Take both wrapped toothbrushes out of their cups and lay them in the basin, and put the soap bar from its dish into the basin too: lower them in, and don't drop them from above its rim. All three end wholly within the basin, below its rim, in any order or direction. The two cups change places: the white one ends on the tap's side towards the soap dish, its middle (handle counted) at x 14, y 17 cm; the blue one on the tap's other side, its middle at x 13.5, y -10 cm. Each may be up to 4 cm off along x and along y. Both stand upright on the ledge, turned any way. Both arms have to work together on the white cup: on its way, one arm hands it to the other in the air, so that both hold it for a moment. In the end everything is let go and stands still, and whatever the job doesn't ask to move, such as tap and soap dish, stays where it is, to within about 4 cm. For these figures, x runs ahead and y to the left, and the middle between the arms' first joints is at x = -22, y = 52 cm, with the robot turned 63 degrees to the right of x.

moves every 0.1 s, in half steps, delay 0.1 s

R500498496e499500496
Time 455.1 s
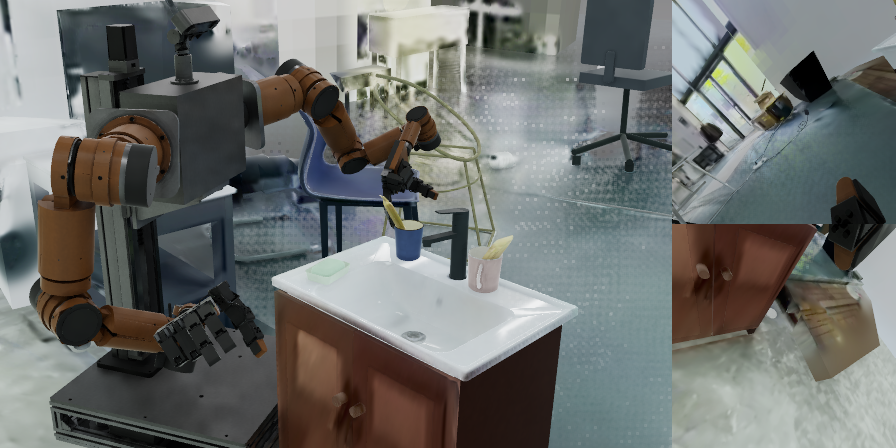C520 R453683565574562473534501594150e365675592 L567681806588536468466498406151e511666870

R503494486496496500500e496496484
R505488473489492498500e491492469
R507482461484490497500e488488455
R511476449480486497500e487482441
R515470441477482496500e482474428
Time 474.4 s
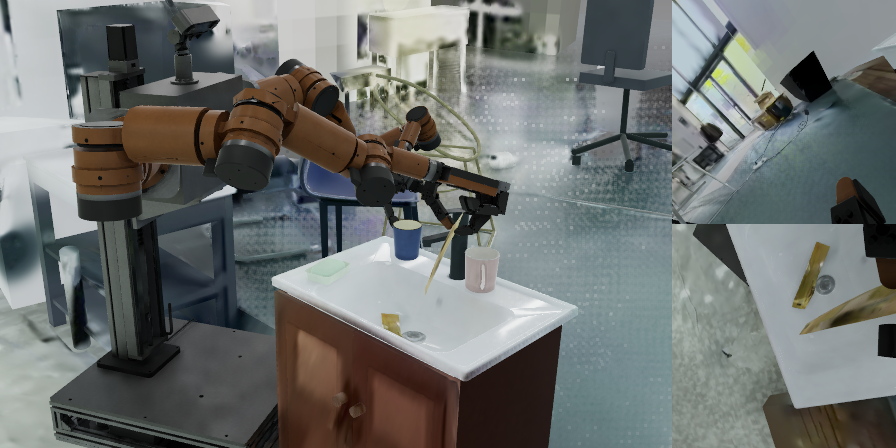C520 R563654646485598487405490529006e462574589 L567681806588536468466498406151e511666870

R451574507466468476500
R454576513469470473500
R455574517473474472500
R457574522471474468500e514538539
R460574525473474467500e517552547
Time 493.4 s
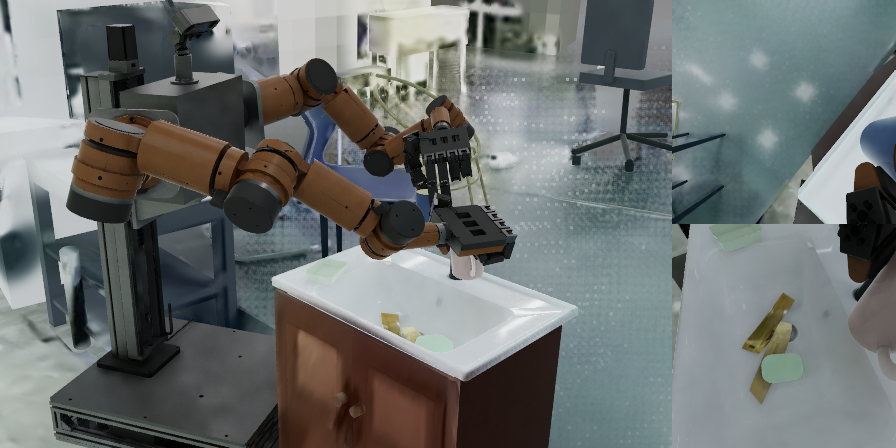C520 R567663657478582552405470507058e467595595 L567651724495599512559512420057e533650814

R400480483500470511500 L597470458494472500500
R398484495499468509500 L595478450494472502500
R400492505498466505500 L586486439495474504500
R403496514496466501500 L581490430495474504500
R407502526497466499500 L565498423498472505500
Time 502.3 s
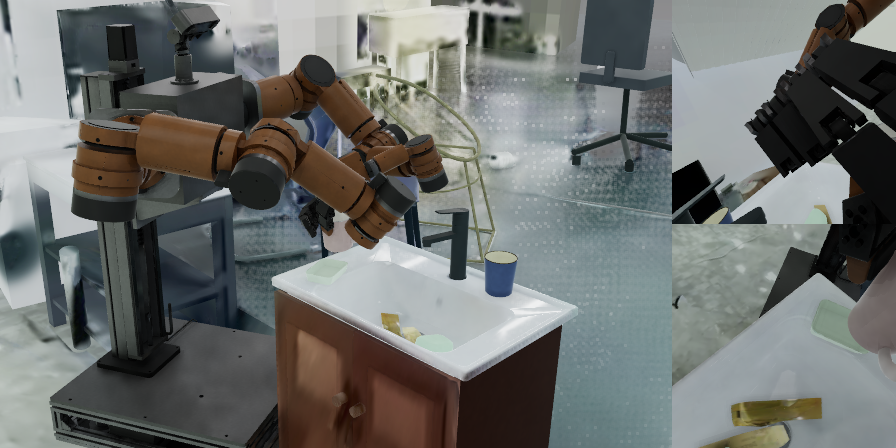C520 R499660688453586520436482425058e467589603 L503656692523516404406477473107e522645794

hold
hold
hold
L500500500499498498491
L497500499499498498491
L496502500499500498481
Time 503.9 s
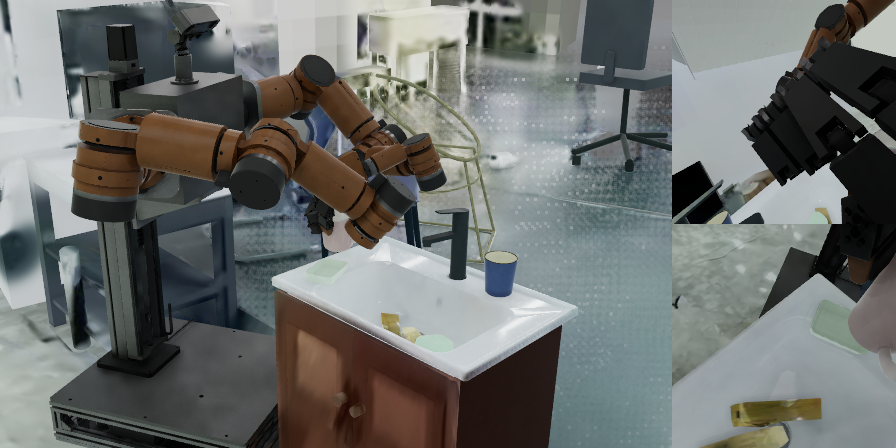C520 R499660688453586520436482425058e467589603 L502656691524516404406478473067e522645793

hold
R499500498500500500540
R499500498500500500540
R499500498500500500518 L499498498500500500506
R499500496500500500505
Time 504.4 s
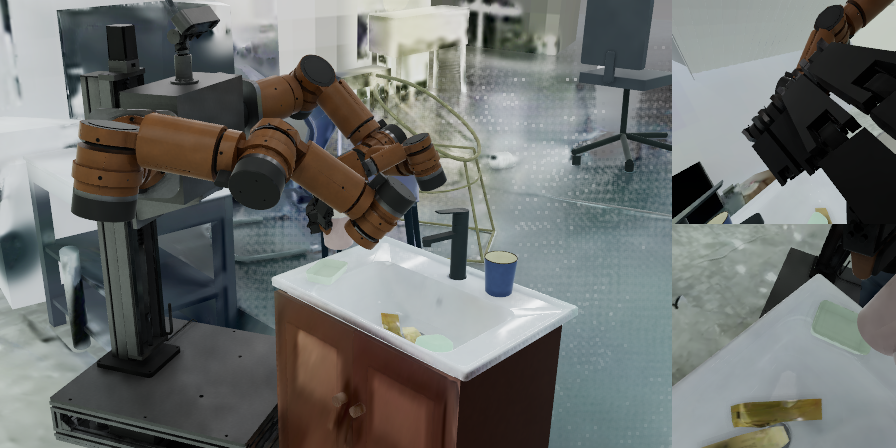C520 R499660687453586520436482425099e467588602 L502656691524516404406478473059e522645793

R505484490
R510468486
R515458482
R518454479
R500500500
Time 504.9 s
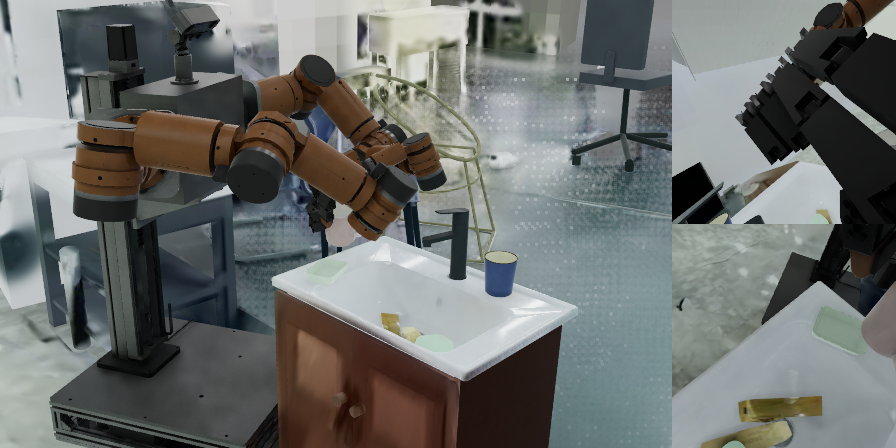C520 R501652684451585519437481425100e466585601 L503655690524515404406478473057e522645793

R500500500500500500500 L498504505
R501510502 L492508507
R491512510 L497504503
R484502510
R486506507
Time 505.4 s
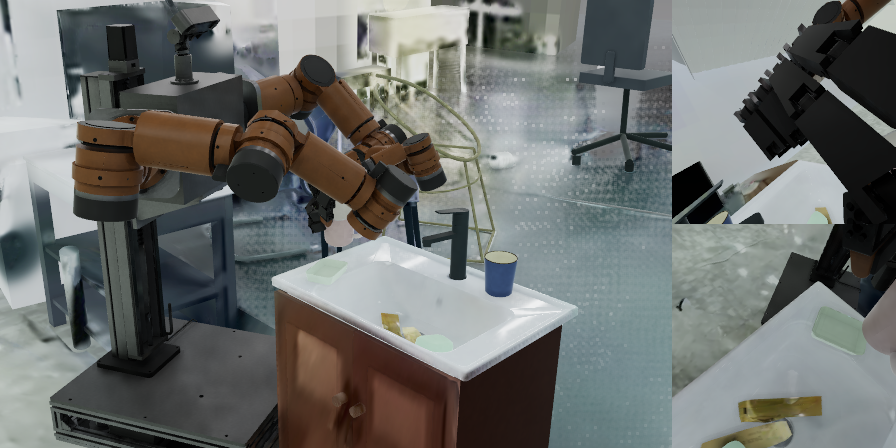C520 R499654686452585519436481425100e466585601 L502656691524516404406478473057e522645793

R492508503
R496504501
hold
hold
R502498499
R503498501
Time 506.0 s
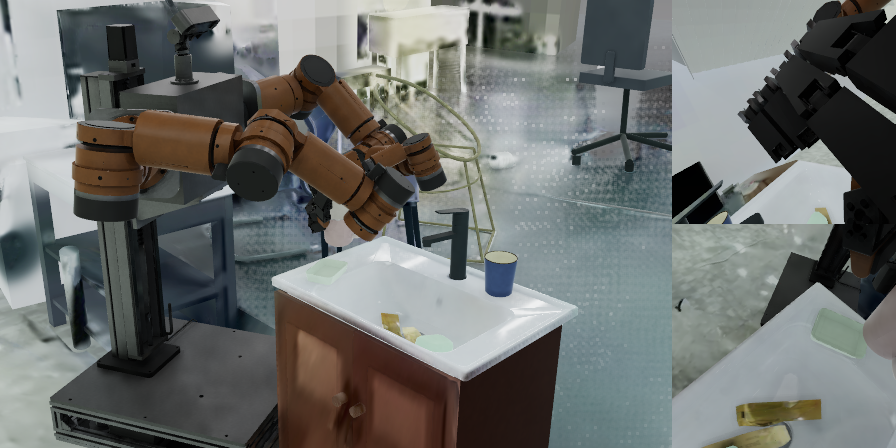C520 R499655686451585519436481425100e466584601 L502656691524516404406478473057e522645793

R503498501
R503496501
R503496501
R504496500
R502498499
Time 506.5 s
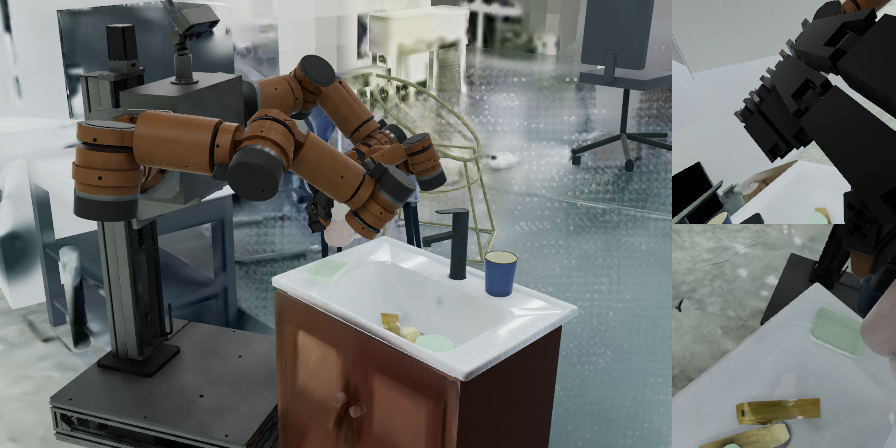C520 R499654686451585519436481425100e466585601 L502656691524516404406478473057e522645793

R500498500
R503498501
R504498500
R503498501
R503496501
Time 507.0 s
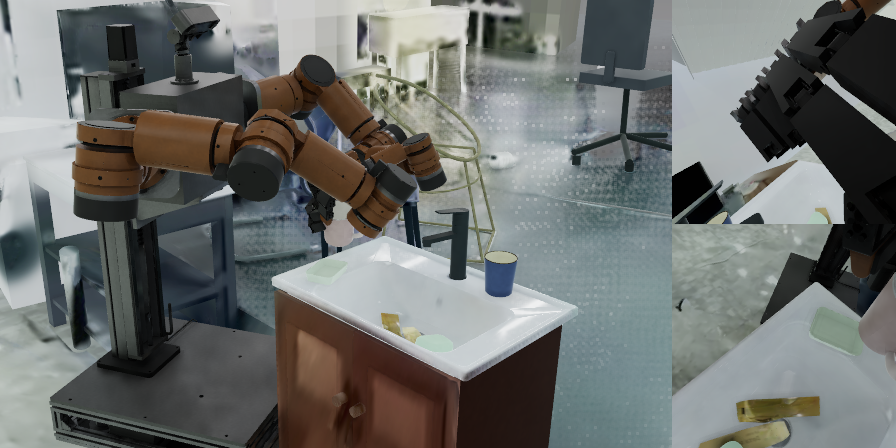C520 R500653686451585519436481425100e466585602 L502656691524516404406478473057e522645793

R504496500
R504496500
hold
hold
R502498499
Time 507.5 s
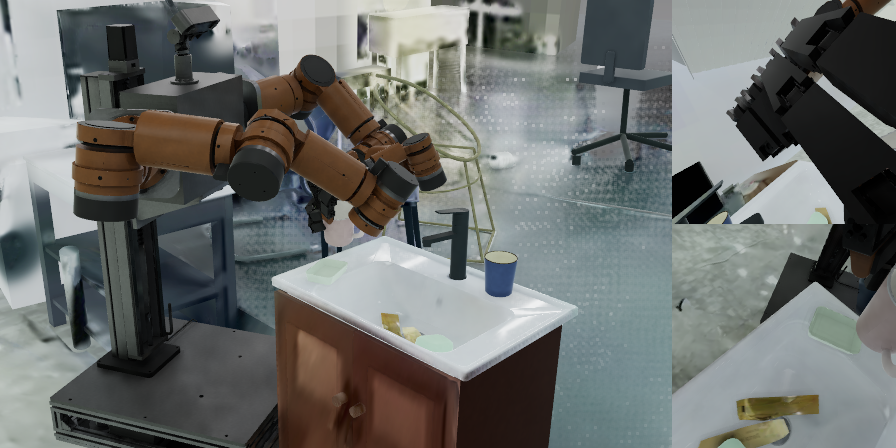C520 R501653686452585519436481425100e466585602 L502656691524516404406478473057e522645793

R503496501
R503496501
R504496499
R504496499
R500500500
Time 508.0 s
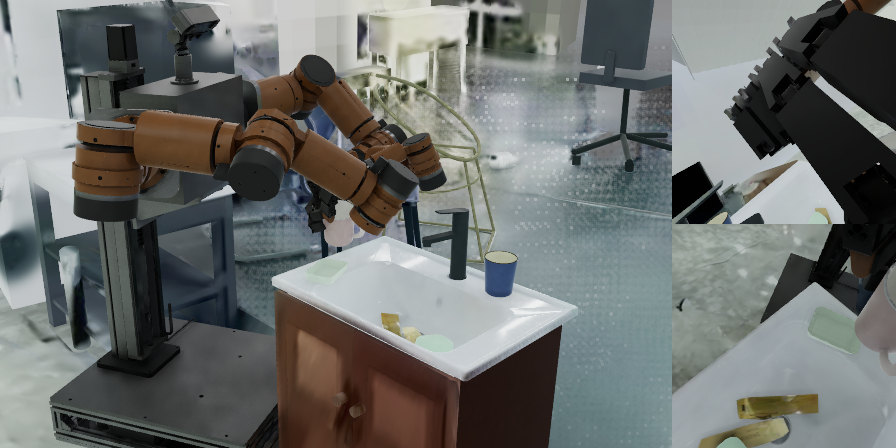C520 R501652686451585519437481425100e466585602 L502656691524516404406478473057e522645793

R500500500
hold
hold
R502498499
R504498499
R500500500
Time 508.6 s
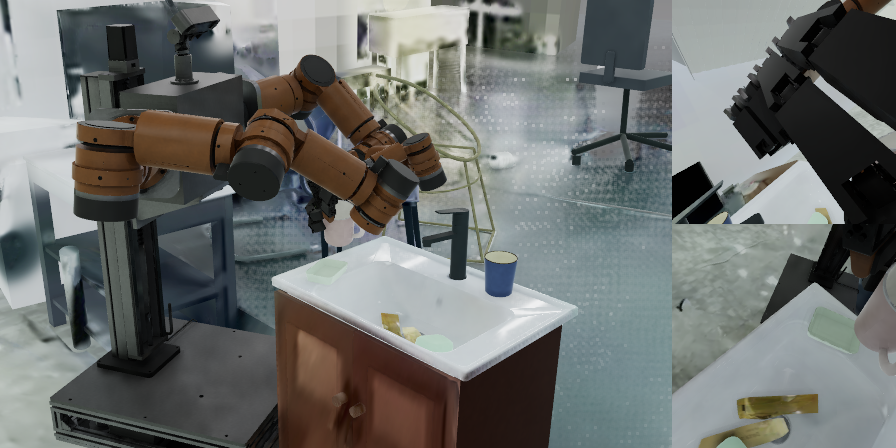C520 R502652686451585519437481425100e466585602 L502656691524516404406478473057e522645793

R500500500
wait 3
R500498500
R500496500
R500494500
R500494500
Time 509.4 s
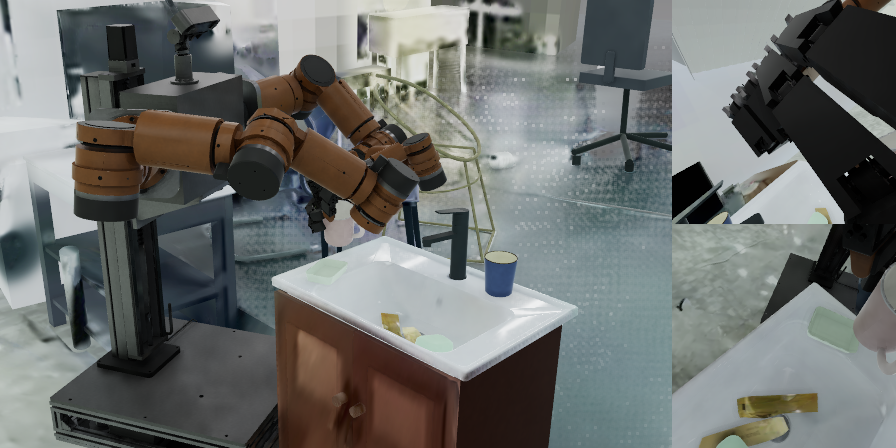C520 R502651686452585519437481425100e466584602 L502656691524516404406478473057e522645793

R500496500
R500496500
R500494500
R499494498
R499498498
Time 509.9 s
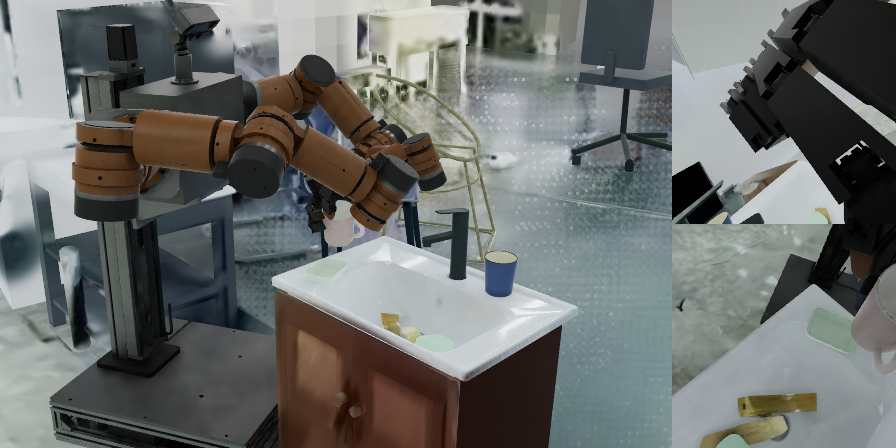C520 R502650686452585519437481425100e466583602 L502656691524516404406478473057e522645793

R500498500
R500496500
R500496500
R500496500
R500494500
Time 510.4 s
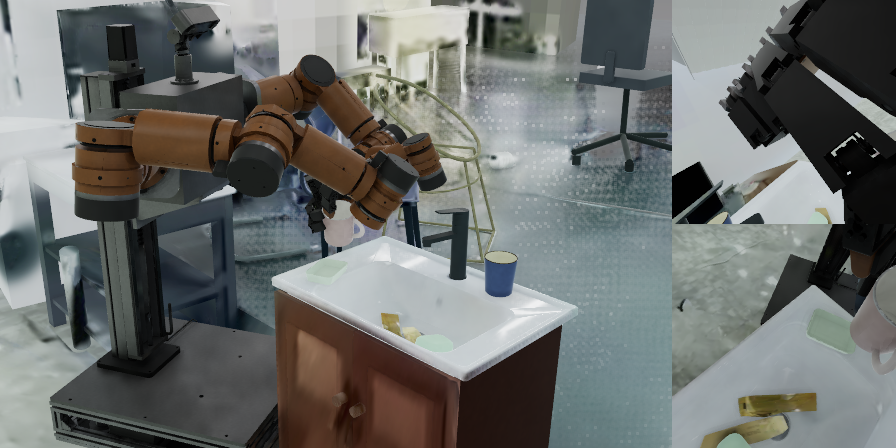C520 R502649686452585519437481425100e466582602 L502656691524516404406478473057e522645793

hold
R500498500
R500496500
R502496499
R502496499
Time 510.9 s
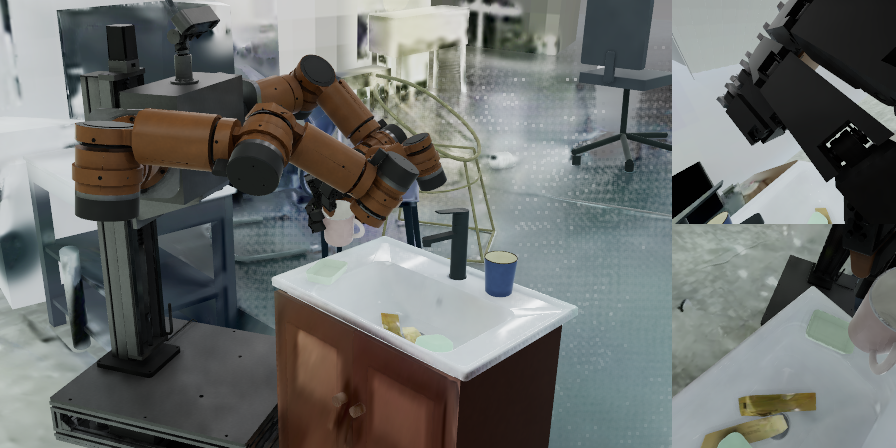C520 R502648686452585519436481425100e466582602 L502656691524516404406478473057e522645793

R502496499
R502496499
R502496499
R502496499
R502496499
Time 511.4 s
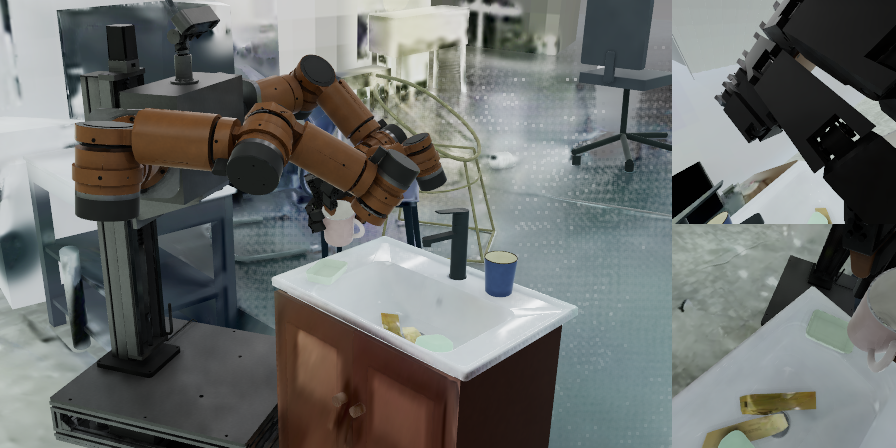C520 R502647686451585519437481425100e465581602 L502656691524516404406478473057e522645793

R502496499
R504496499
R504496499
R502496499
R502496499
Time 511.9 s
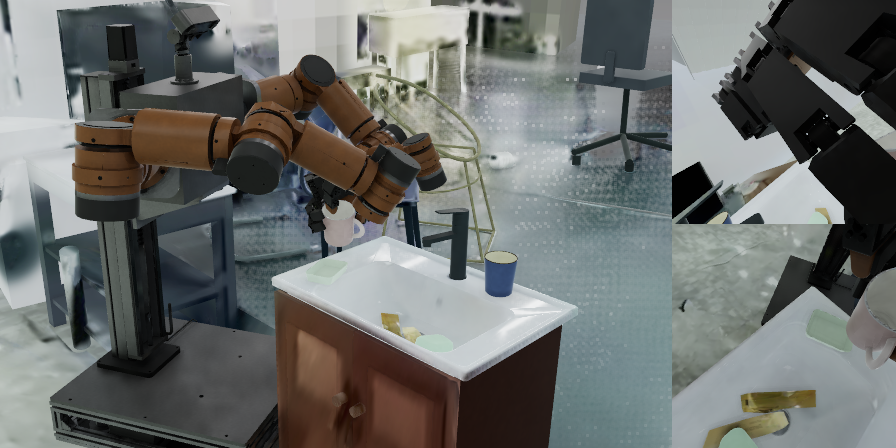C520 R503646686451585519436481425100e465581602 L502656691524516404406478473057e522645793

R502496499
R502496499
R504496499
R504496499
R502498499
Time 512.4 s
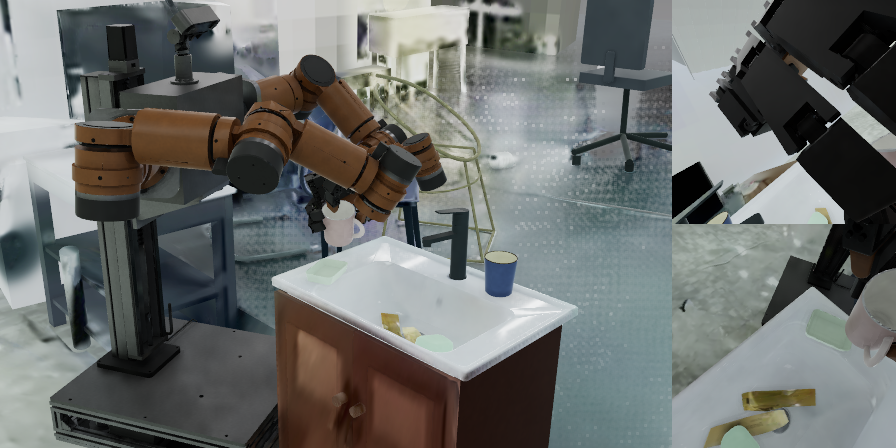C520 R504645685452585519436481425100e465581602 L502656691524516404406478473057e522645793

R502498499
R502496499
hold
R502498499
R504496499
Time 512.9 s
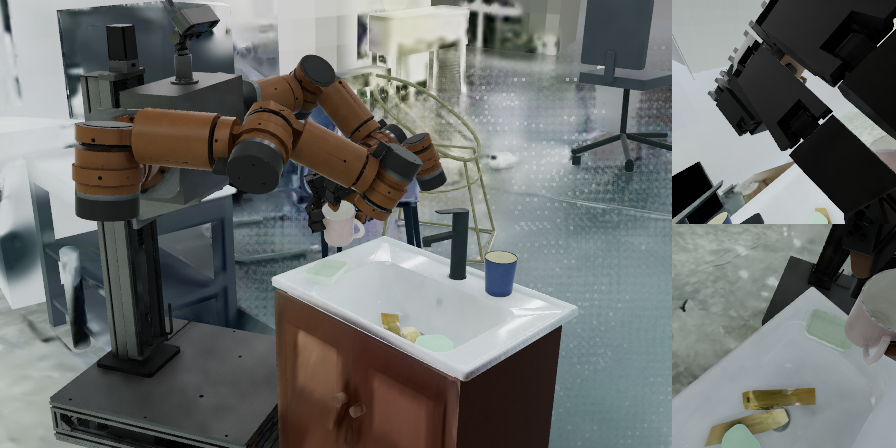C520 R505644685452585519436481425100e465581602 L502656691524516404406478473057e522645793

R502496499
R502498499
R502496499
R502496499
R503496497
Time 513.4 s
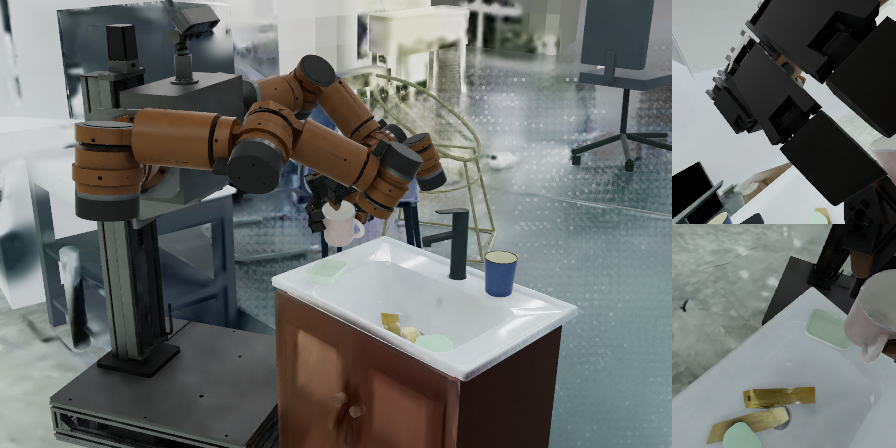C520 R505643685451585519437481425100e465581602 L502656691524516404406478473057e522645793

R503496497
hold
R502496499
R502496499
R502496499
